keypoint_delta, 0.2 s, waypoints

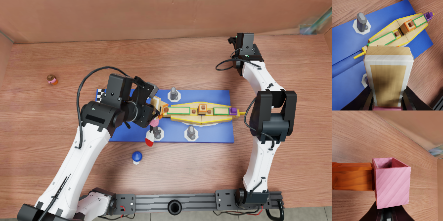R 363 803 566, 49 64 59, 72 -68 13, 9. L -46 674 252, 54 79 30, 77 -33 -54, 31. Camera 909, 0 93 36, 100 0 0

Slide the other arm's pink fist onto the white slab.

R458489444474458551454466553 L517502478421548507431524481
